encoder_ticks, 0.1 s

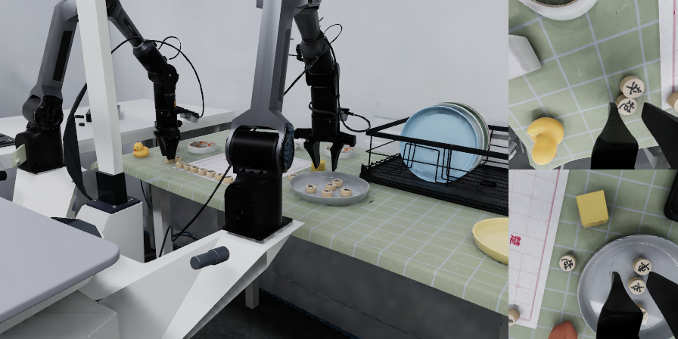R joints 11 112 -63 -2 33 5, 379 -234 58, 21 5 -98, 11 -99 -2, 38. L joints -11 112 -56 -1 38 9, 314 222 28, 0 0 -100, -42 -91 0, 33. Camera -567 -676 372, 79 54 -30, 57 -82 0
2178,3318,1335,2031,2419,2104,38,1919,3317,1407,2035,2475,2148,33

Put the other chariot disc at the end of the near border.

2149,3335,1310,1999,2445,2174,38,1919,3317,1407,2035,2475,2148,32
